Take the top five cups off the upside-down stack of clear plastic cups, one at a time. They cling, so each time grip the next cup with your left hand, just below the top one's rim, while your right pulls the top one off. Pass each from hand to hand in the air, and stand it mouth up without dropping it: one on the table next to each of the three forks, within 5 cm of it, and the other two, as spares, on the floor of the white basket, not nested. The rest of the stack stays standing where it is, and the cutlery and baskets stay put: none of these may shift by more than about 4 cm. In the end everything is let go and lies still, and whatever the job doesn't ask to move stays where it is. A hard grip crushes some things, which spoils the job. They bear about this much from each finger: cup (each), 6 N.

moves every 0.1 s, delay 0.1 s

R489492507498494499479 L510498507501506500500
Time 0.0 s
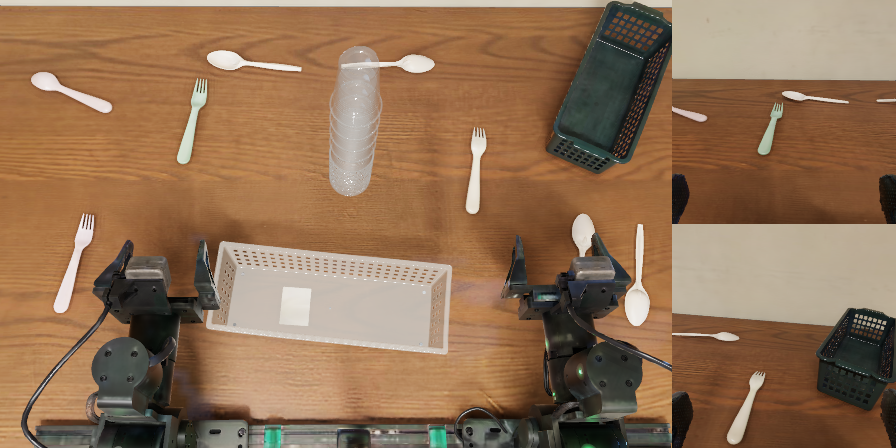C572 R573680308499505600599489501093 L449684306499511599600500501092

R478484515495488499479 L519496514501513499500
R476481515495487499490 L521502514499514499500
R471470516497484498500 L527507515497517500500
R468465517498482498500 L529501516499519499500
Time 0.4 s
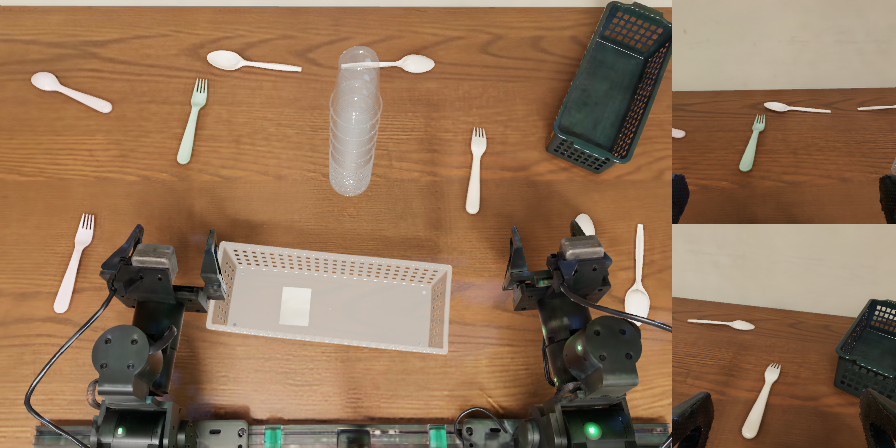C572 R568680312491514599599489510072 L453681311508508599600499492092

R470467515499484498500 L526505514498517500500
R469466516500483499500 L528502513498519500500
R467465517499481499500 L529494515501520500500
R470467516499483499500 L526492514502518500500
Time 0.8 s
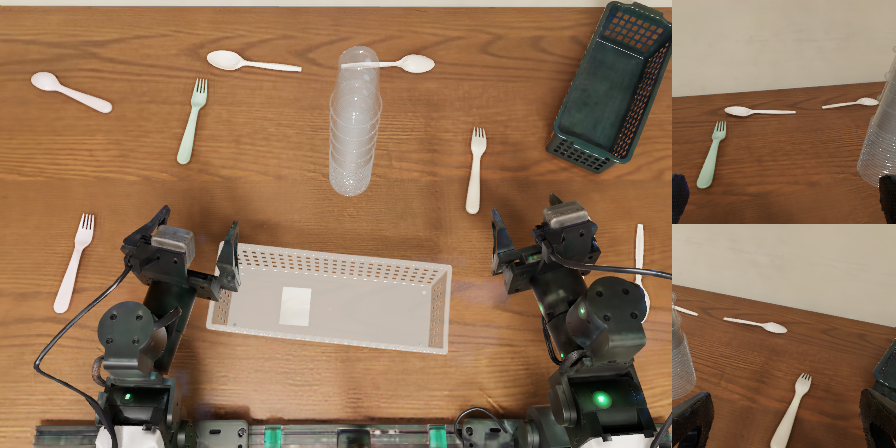C572 R560674318477521595596489526072 L461684316525509596597497475092

R467467515499482499500 L526486517503518500500
R465467516498481499500 L528483519505519500500
R469468514499483499500 L525482518505517500500
R469467515499482499500 L527485517504518500500
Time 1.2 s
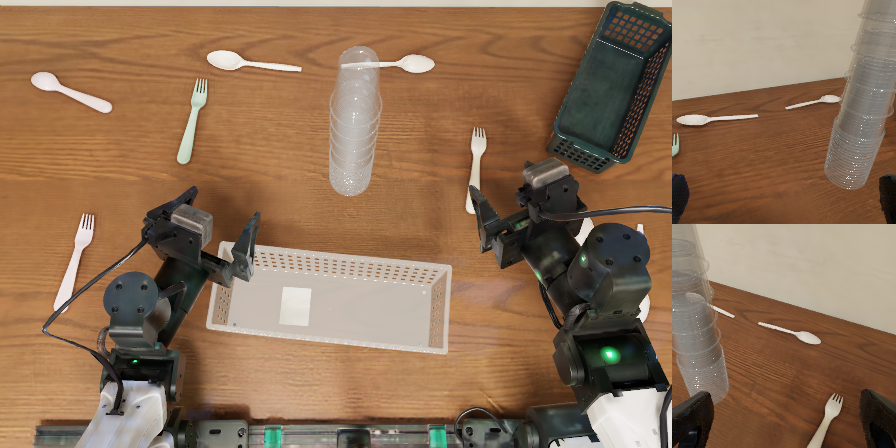C572 R551667324462528588590491542072 L468684321542509590591496459092

R466467515498481499500 L530484517505520500500
R469466514500482500500 L527484516506518500500
R468467513500481500500 L528485516505519500500
R466467514498480499500 L530486517505521500500
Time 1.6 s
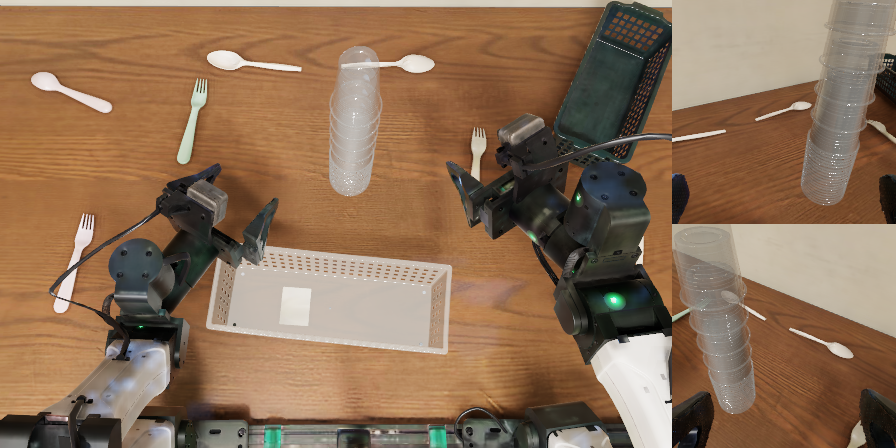C572 R543661329449534579582493556072 L475682327555508583583495445092

R469468513499482500500 L527485515506519500500
R469466514500482500500 L529486514506519500500
R470468512500482500500 L528487513505519500500
R470469513500483500500 L527487514505518500500
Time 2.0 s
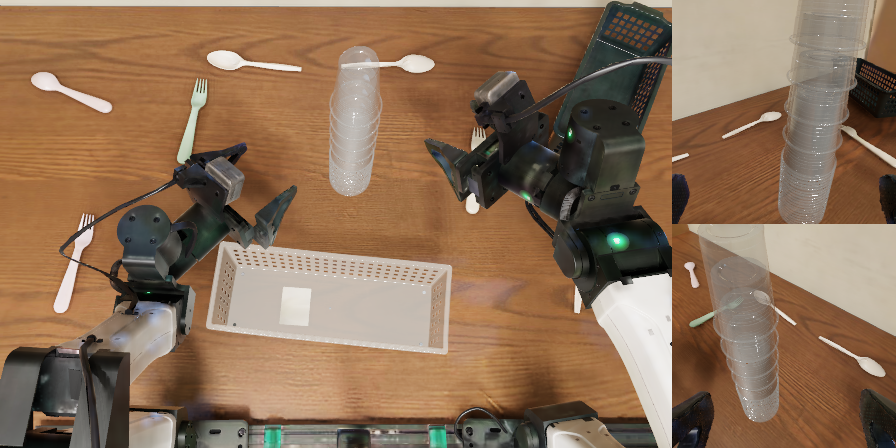C572 R534655335438541567572497569072 L482680332569505572572495431092

R478476507502487501500 L519488509505513500500
R481478505502488501500 L516490507505512500500
R483479504501489501500 L515490507504511500500
R482479506501490501500 L515491508504510500500
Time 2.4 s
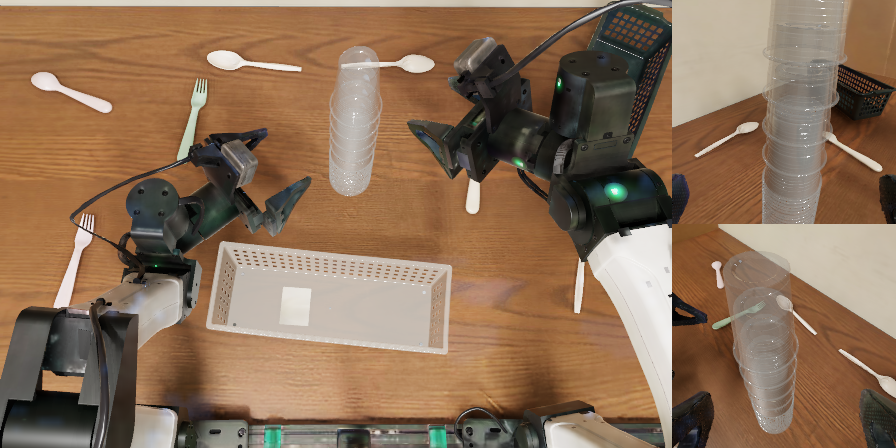C572 R529651338431543558564500577072 L488679336577504563563496423092

R484481505502491501500 L513491507504509500500
R486483504502492501500 L511493506503508500500
R488484503502492501500 L510493506503507500500
R488484503502492501500 L510492506504507500500
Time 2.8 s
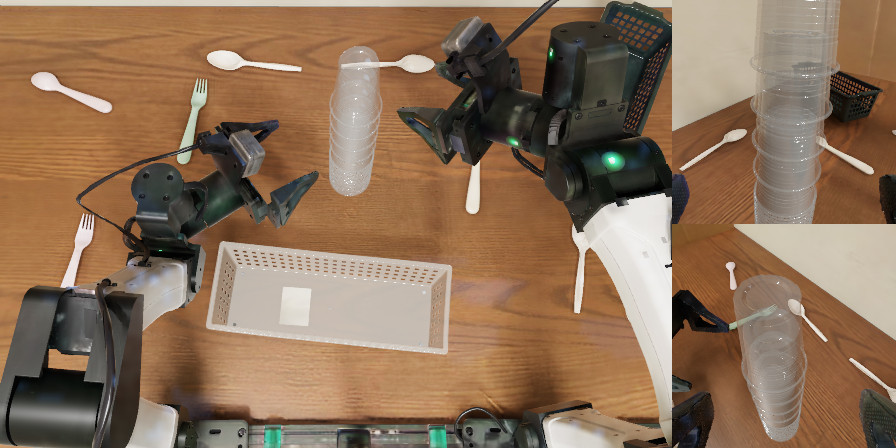C572 R525648340427545552559501581072 L491678337582503558558496418092

R488484503502493501500 L510493506503507499500
R488484503502493501500 L509493506503506499500
R490487501502494502500 L507493504503505500500
R492488500502495502500 L505493503502504500500
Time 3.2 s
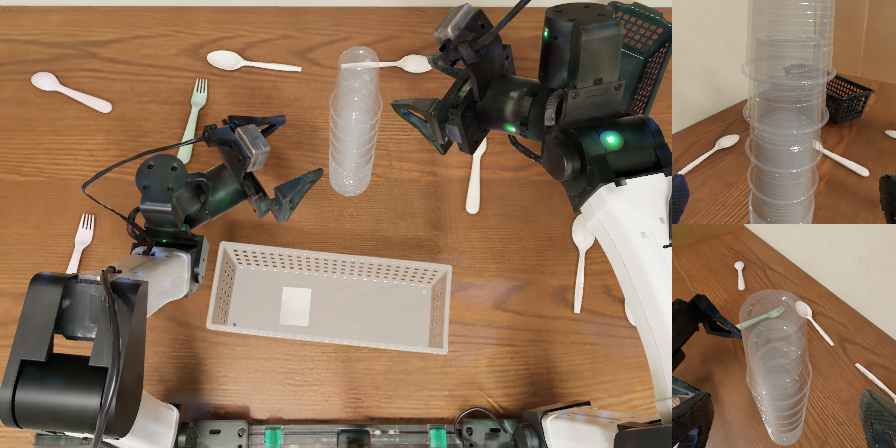C572 R523646341425546549555502583072 L492678339584502554554497416092

R494490499502496502500 L504494503502503500500
R494490500502497501500 L504494503502502500500
R495490500502497501500 L503494503
R495490500503497501500 L503495503
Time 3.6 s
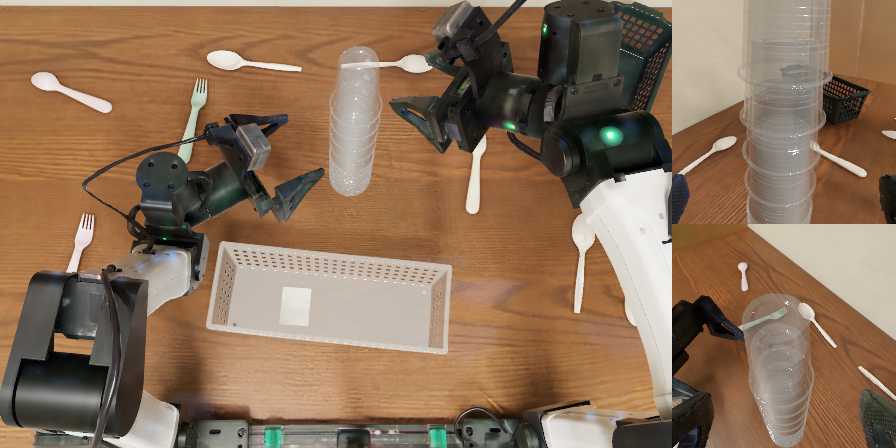C572 R523646342425545548554502584072 L493677339585502553553497415092

R496493499502498501500 L502496502
R497496499 L502499501
R499497500
R500498501
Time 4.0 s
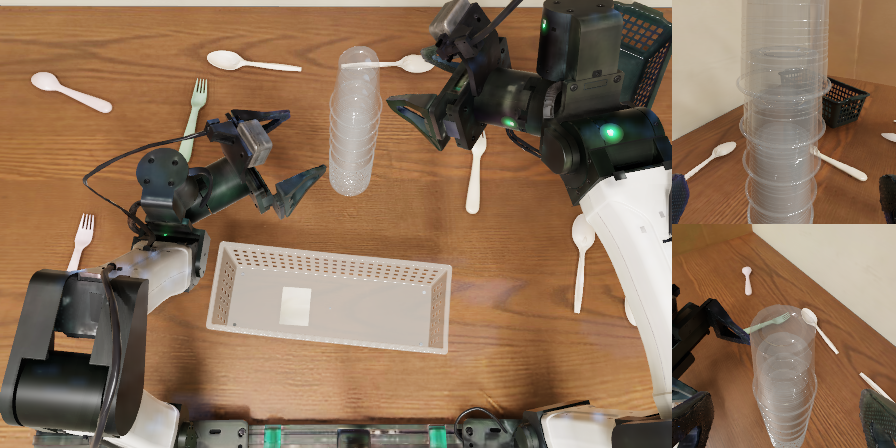C572 R521644341423544547552501585072 L494676339586501552552499414092

hold
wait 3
R496505505 L505496509502499500500
R491511510501502499500 L510492518503498499500
R483513513501502499500 L516495521502498499500
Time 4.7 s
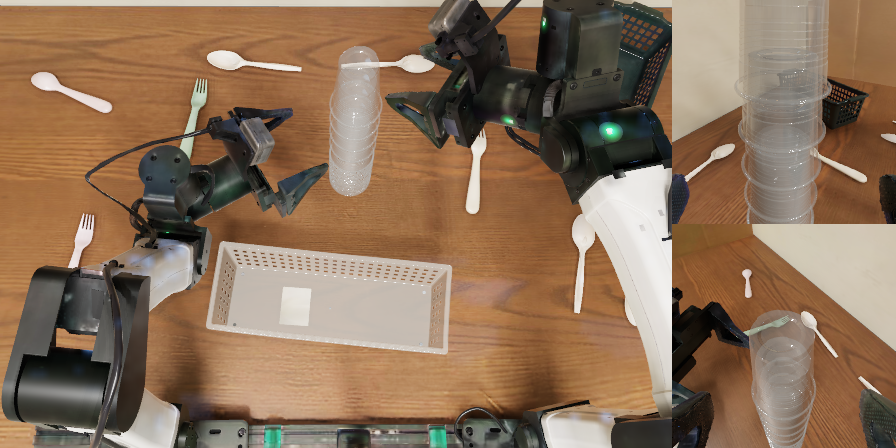C572 R520643342423543547552499586072 L495675340586500551551499414092

R480517514 L519500520500497500500
R480519515497504499500 L520502519499496500500
R483517516497504500500 L519501518499496500500
R489512513498505500500 L512500516500495500500
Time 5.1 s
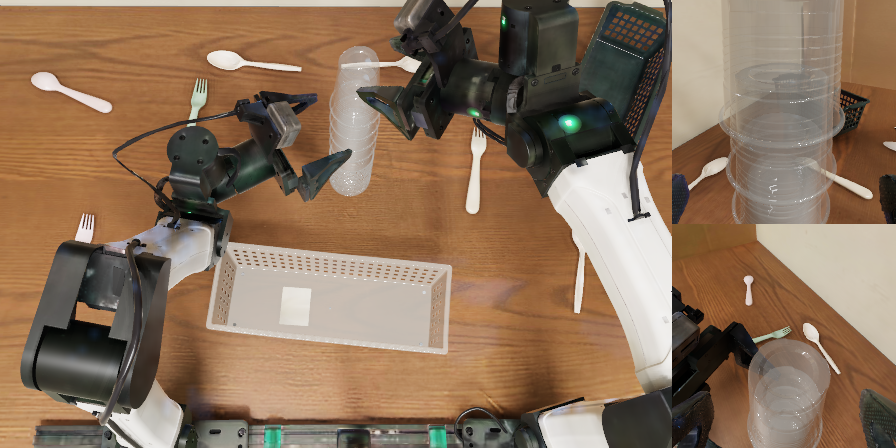C572 R512646346421541546549497587072 L503675345587500549549500413092

R492510511497505500500 L509501514500495500500
R493509509498505499500 L508501512500496500500
R493508509498504499500 L508501511500496500500
R495507509498504500500 L506501510500497500500
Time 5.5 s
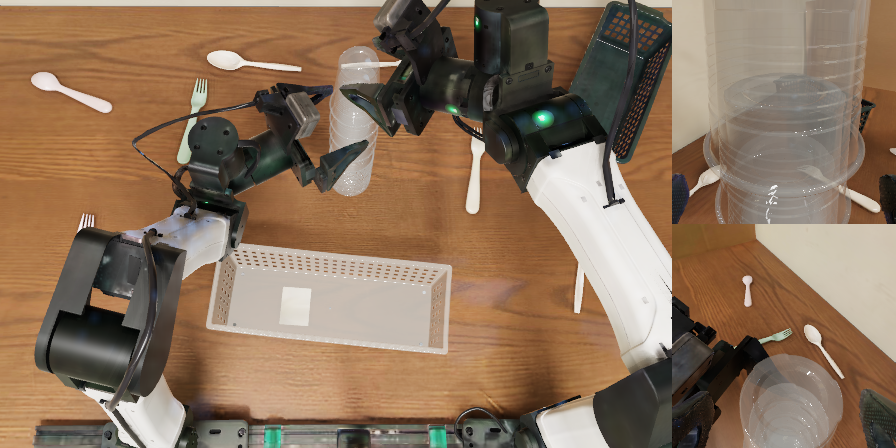C572 R508649348422542546550497587072 L508675348587500549549500413092

R498504508499504500500 L503500508500497500500
R499505505498504500500 L502502506
R499506503497503500500 L503504504
R498508502496503500500 L504506503499498500500
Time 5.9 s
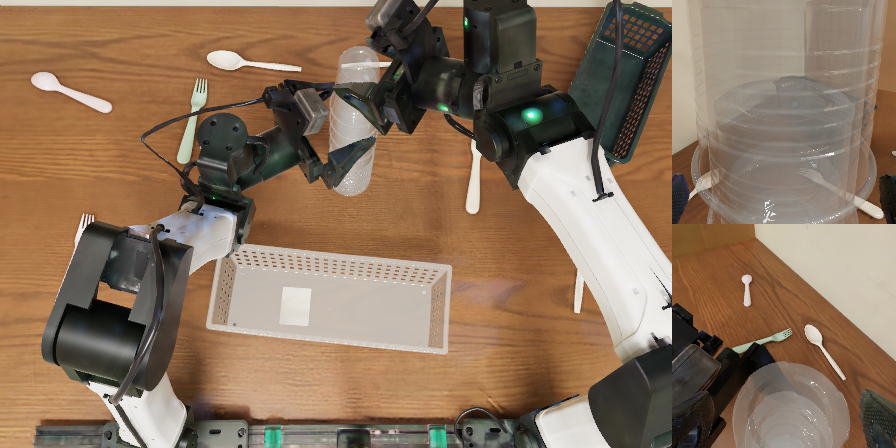C572 R507651349422542546550498587072 L510676349587500549549499413092

R499509502496502499500 L503505503
R499507502497502499500 L500501503
R501505502498503500500 L498499504
R501503502498503500500 L498498504
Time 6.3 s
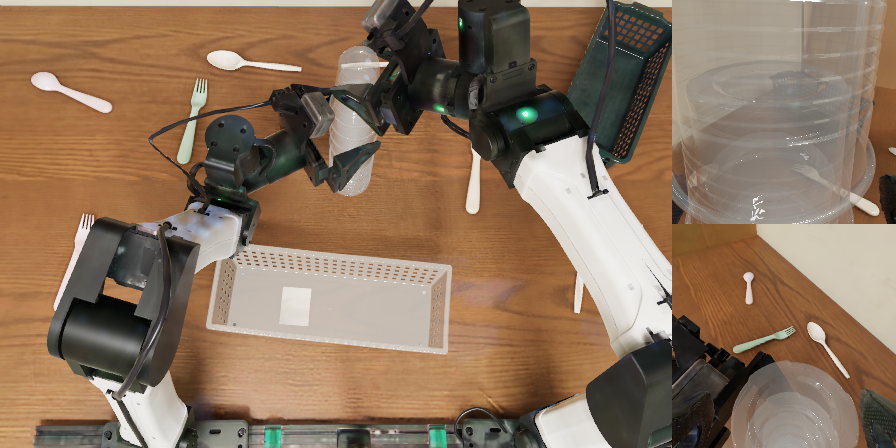C572 R506652350422543545550499587072 L512678349587502549549498413092

R501503501498503500500 L498498504
R501503501498503500500 L498498504
R502503501498503499500 L498499503
R502503501 L499499502
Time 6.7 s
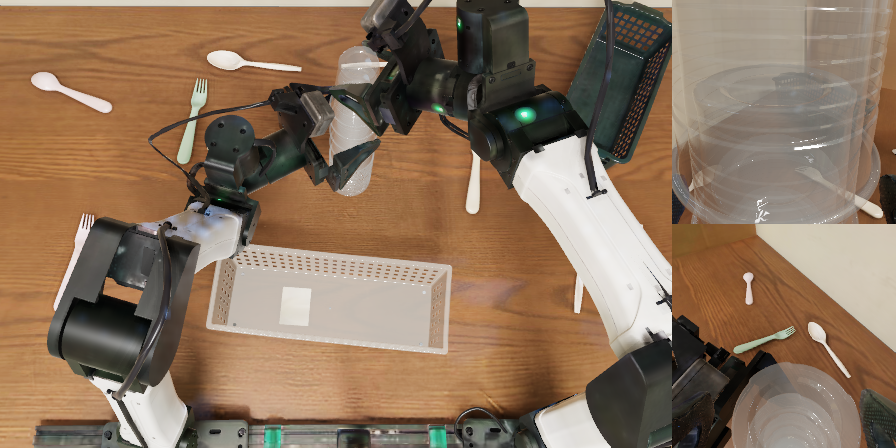C572 R506652350422543546550500586072 L512677350587501550550499413092

R502502501
R501502500
hold
hold
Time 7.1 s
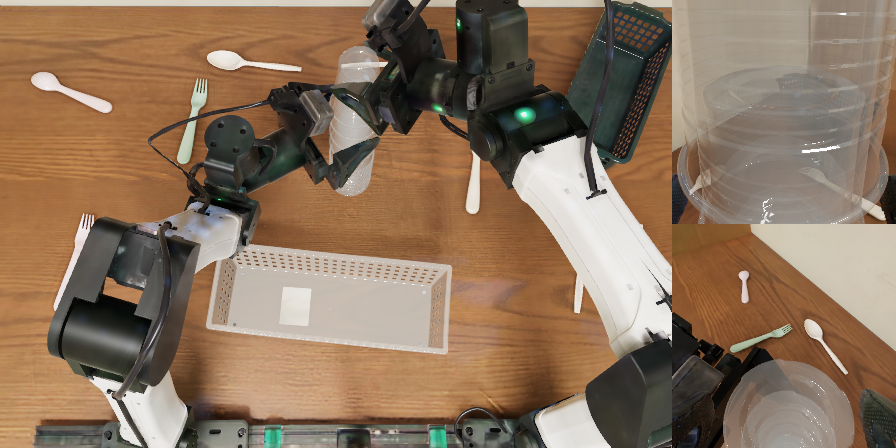C572 R506653350423544547552500585072 L511677350586501551551499414092

hold
hold
hold
R500500500500499500481 L500500500500501500479
R500500500500499500481 L500500500500501500479
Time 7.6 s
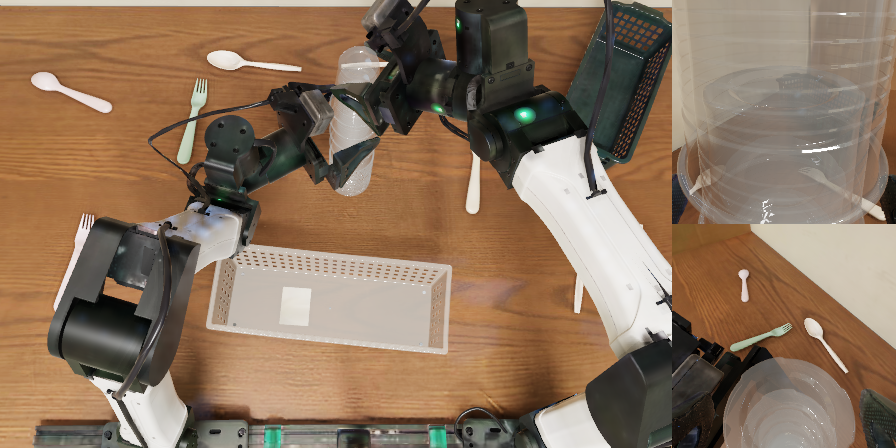C572 R506653350423544547552501585067 L511677350586501551551499414087

R500499500501499501491 L500500500500501500490
hold
hold
hold
hold
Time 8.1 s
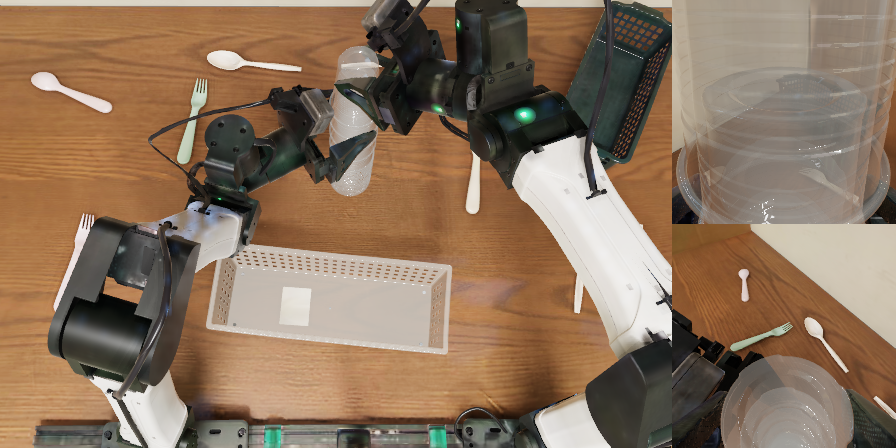C572 R506653350423544547552501585054 L511677350586501551551499414072

hold
R499501498
R499501498 L500502499
R500503498
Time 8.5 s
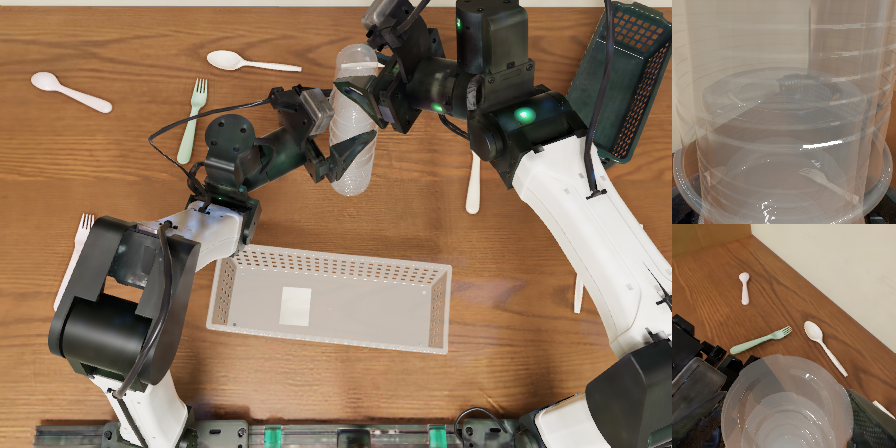C572 R506652350423543547552500586054 L511677351586501551551499414072

R500503498
R500503498
R500503498
R500502499
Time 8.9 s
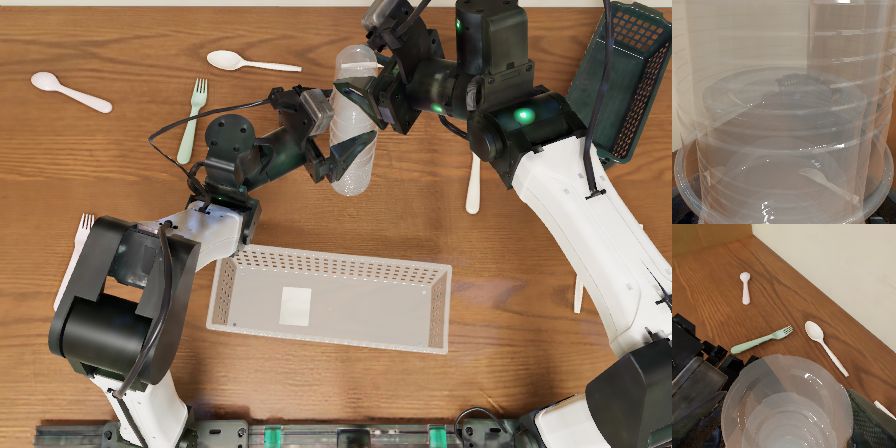C572 R506653350423543546551500586054 L511677350586501551551499414072

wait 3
R500494500
R500488500502500500500
R499475501503500501500
R499463501504500501500
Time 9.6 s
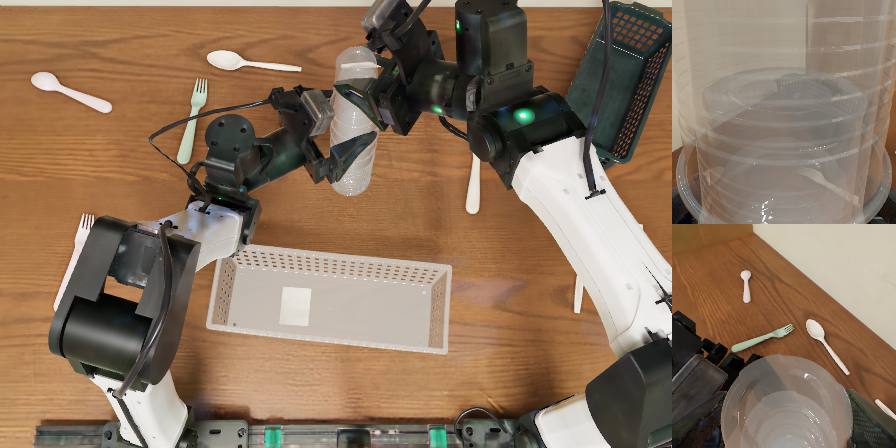C572 R506653350423544546551501586054 L512677350587501550550499413072

R499450502505500502500
R500445503506501502500
R500454503500503504500 L499501500500499500518
R499465503493504506500 L499501500500499500518
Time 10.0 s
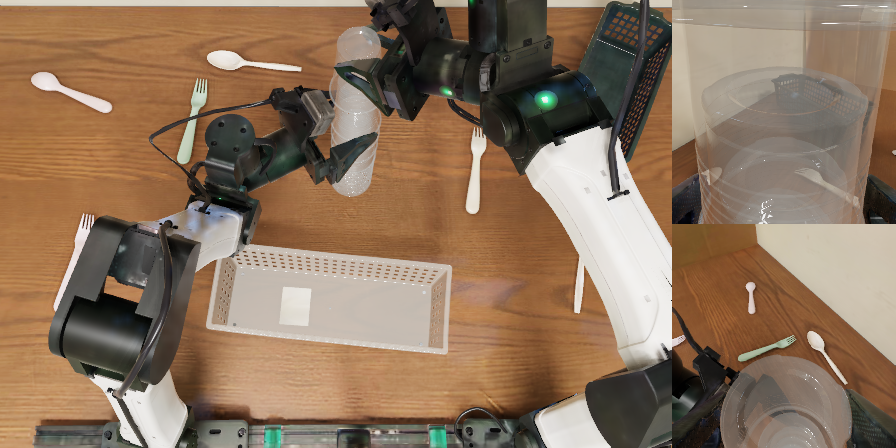C572 R506638348422542546551500586054 L512677350587501549549499413081

R498479503488506507500 L487497492499498499509
R498485503486506507500 L475494483499497498500
R499489502485507507500 L466489477500497497500
R499488502486507508500 L472467477503495493500
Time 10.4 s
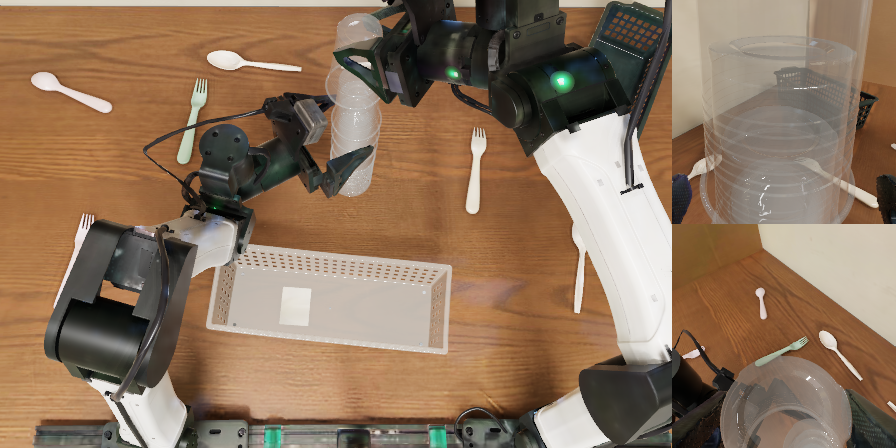C572 R506635347421544543553513584054 L508680347585502552552497415089

R499488502487506508500 L483455477503494491500
R499489501486506508500 L490451476502492489500
R498490502490505506500 L492461483501493491500
R499491502490505506500 L493463485500491490500
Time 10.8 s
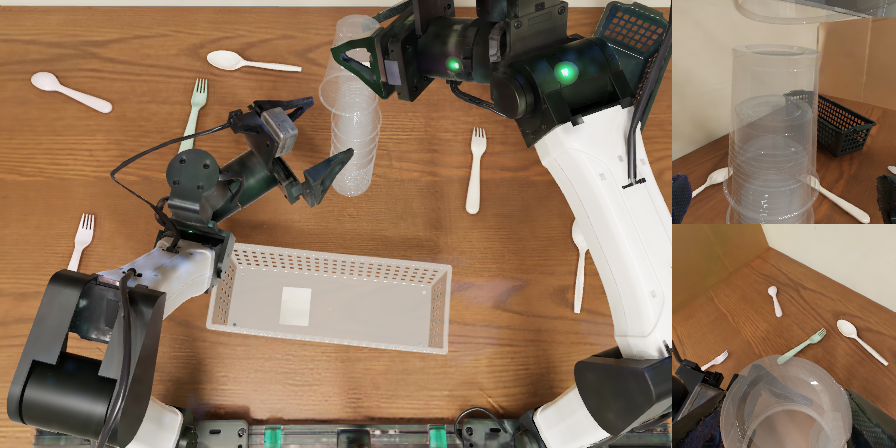C572 R505634346420546540555529578054 L502668341582493557557495418089

R499491501489506506500 L494463485499490489500
R499491500487506506500 L494457482499489488500
R499491502490505505500 L493464487500490490500
R499491502491505506500 L492465487500490490500
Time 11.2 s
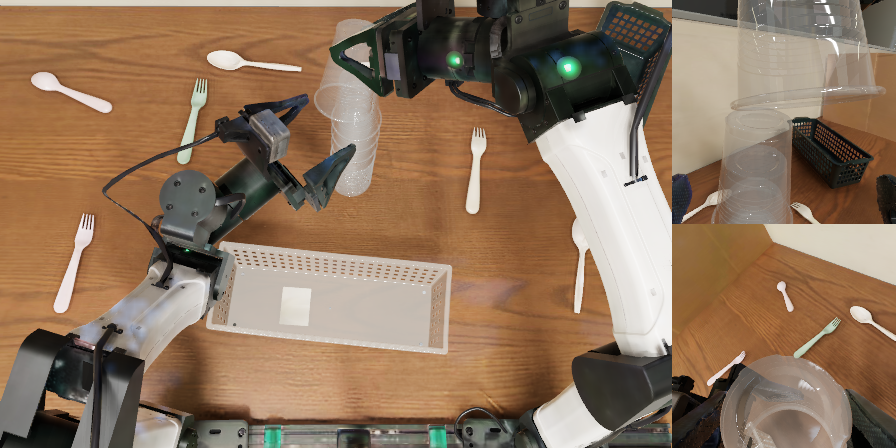C572 R505633344420547537557542571054 L501656335576485564563490423089

R499492501490505506500 L492466487499489489500
R499493500487506506500 L493459483500488488500
R500492502490505505500 L492465487501490490500
R499492502490505505500 L491465488500489490500
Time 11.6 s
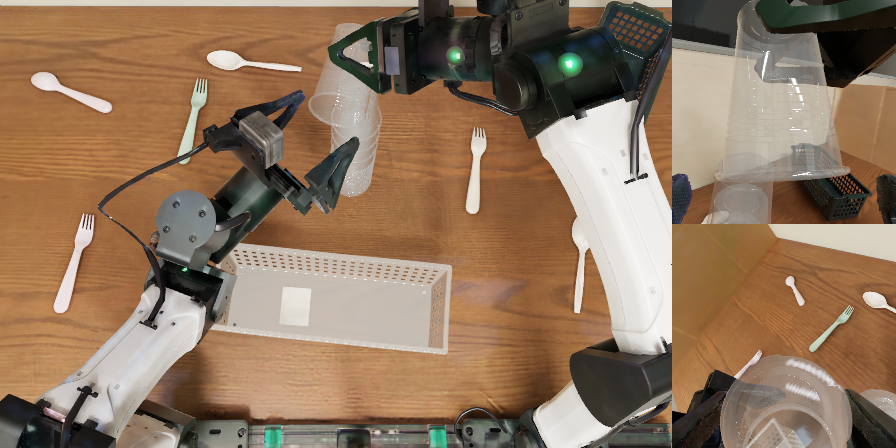C572 R504633343419548534557553563054 L501645331568478570568484429089

R499492501489506506500 L491464488499488489500
R500493501488506506500 L492455485502488487500
R500493502490505505500 L490454488504489488500
R500492501487506506500 L490465494503491492500
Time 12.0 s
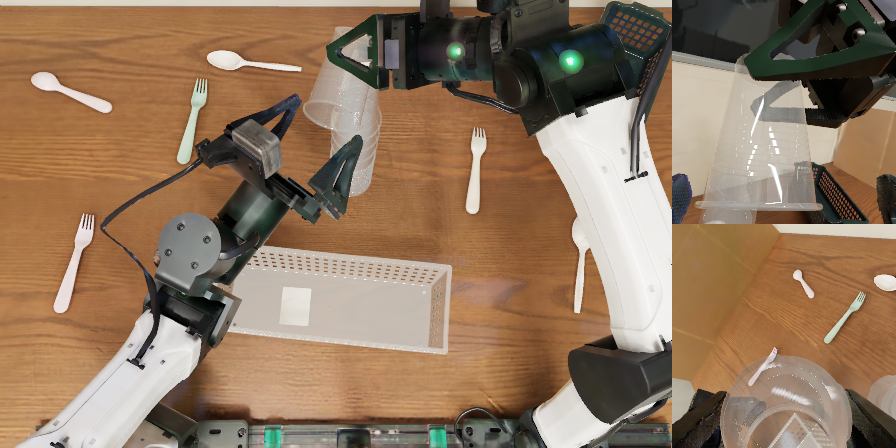C572 R504633342418548531556563554054 L501638327559475576573477436089

R500493500484507508500 L491476498503494495500
R502493499480508509500 L493481498503497496500
R504494499478509510500 L496482497503499497500
R507493502477509510500 L497482496503499497500
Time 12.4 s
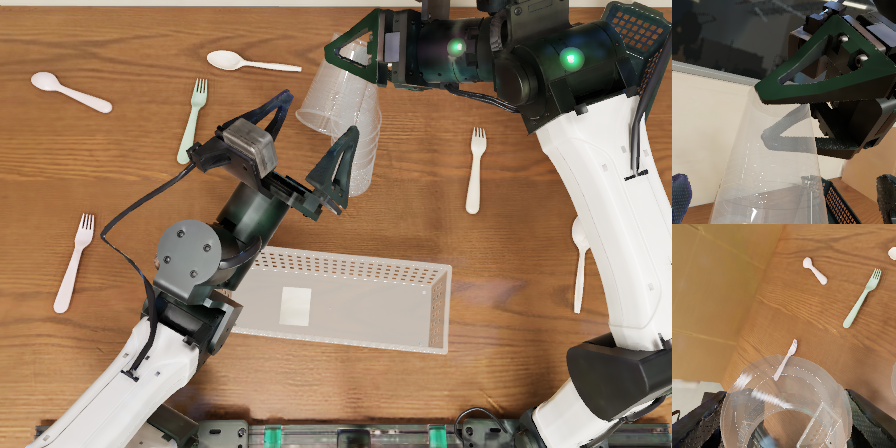C572 R503632339416547526554575539054 L499635327554473580576474440089

R508493505477509510500 L497482496503500497500
R508493508477509510500 L498485496503500497500
R508493510477509510500 L499491497
R508493510477509510500 L500497499
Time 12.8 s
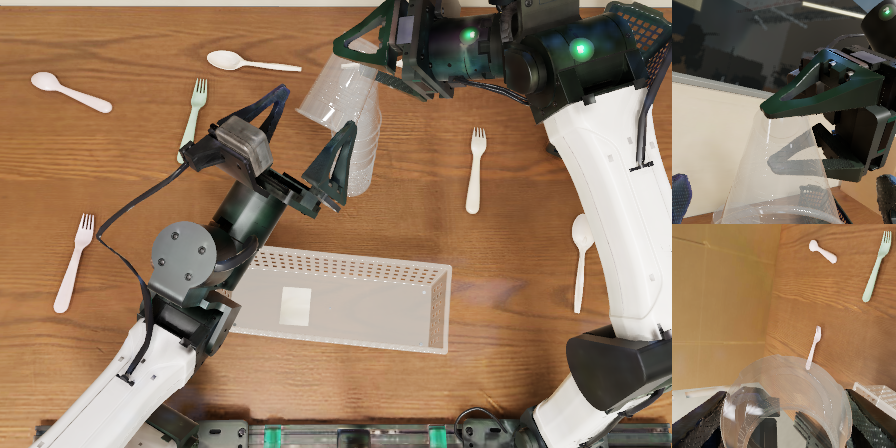C572 R505632339413545521549586515054 L498631326553470580576474440089

R508493510477509511500 L500498499
R507493510477508511500 L500498499
R507493510476508510500
R506493511477508510500
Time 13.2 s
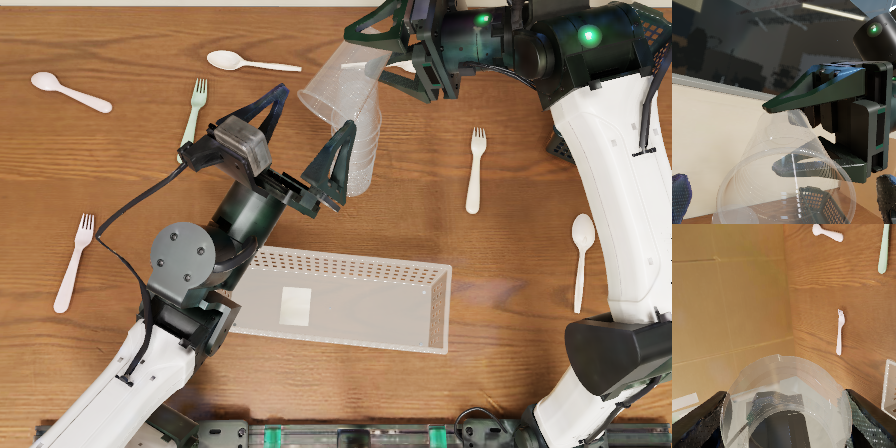C572 R507632341411542517540591489054 L498630326553470579575473440089

R507493510477508510500
R507492510477508510500
R507493511477508510500
R507494512476508510500
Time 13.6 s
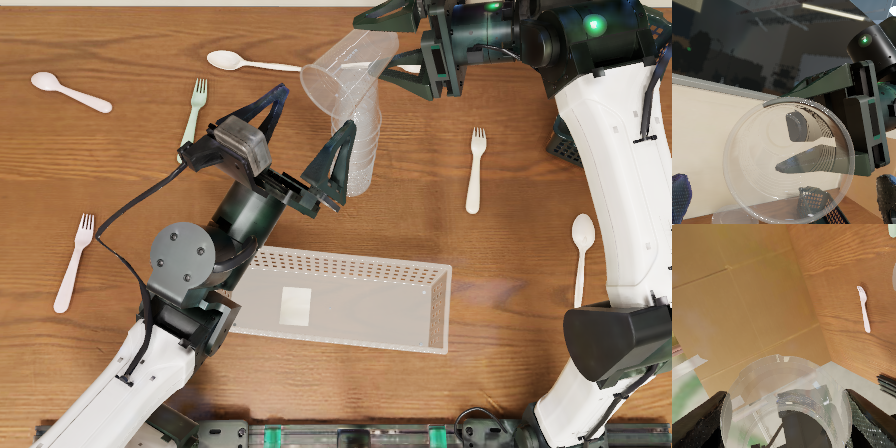C572 R508631343408537514530588464054 L498630326553469579575473440090

R507494511476508510500
R506496509482507507500
R504499507488505504500
R503503505493503501500
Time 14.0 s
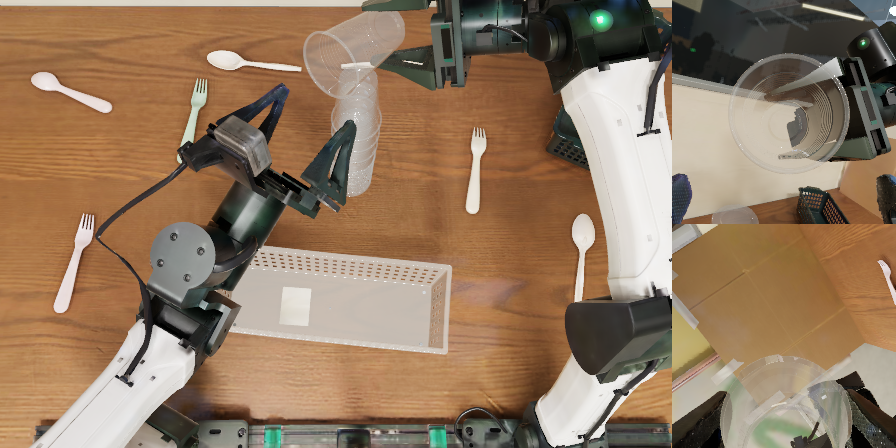C572 R509629345406531513520582446054 L498630326553469579575473440090

R504502505497502500500
R504502506
R504502506
R503502506
